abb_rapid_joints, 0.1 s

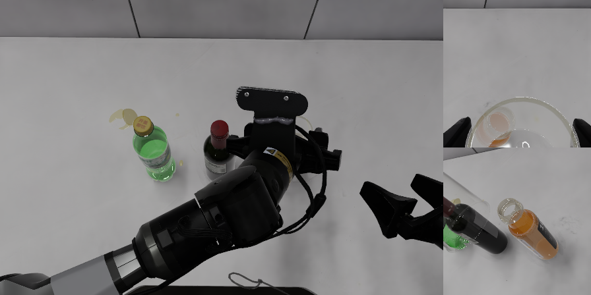R joints -11 50 -45 45 54 -28, 246 -226 309, 69 48 -53, 24 -85 -46, 99. L joints -63 105 -104 30 54 -63, 320 -87 316, 64 -37 -68, -24 -93 28, 58. Camera 92 10 858, 35 1 -94, 2 -100 0
T_ROB_R: MoveAbsJ [-10.8,49.5,-45.1,45.1,54.0,-28.3], vmax, fine, tool0;
T_ROB_R: g_MoveTo 98.6;
T_ROB_L: MoveAbsJ [-63.1,104.9,-104.1,30.2,54.3,-62.6], vmax, fine, tool0;
T_ROB_L: g_MoveTo 58.4;

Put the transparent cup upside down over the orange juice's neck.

T_ROB_R: MoveAbsJ [-15.8,48.3,-42.4,47.4,56.0,-46.3], vmax, fine, tool0;
T_ROB_R: g_MoveTo 99.1;
T_ROB_L: MoveAbsJ [-67.6,108.4,-106.5,39.8,59.3,-60.3], vmax, fine, tool0;
T_ROB_L: g_MoveTo 56.1;
